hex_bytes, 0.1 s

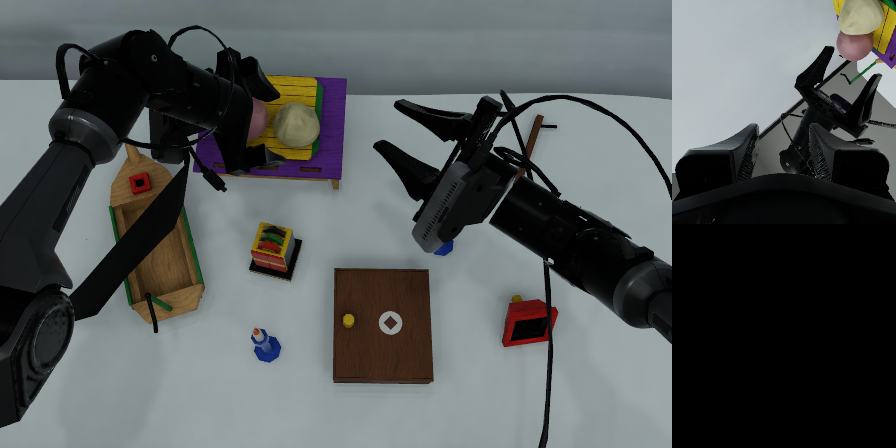R 64 527 306, -79 5 61, -38 74 -56, 41. L -80 630 369, 51 84 20, 11 17 -98, 79. Camera 791, 0 93 36, 100 0 0

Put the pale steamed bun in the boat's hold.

8008008008008008009507F97A682281D83D738335
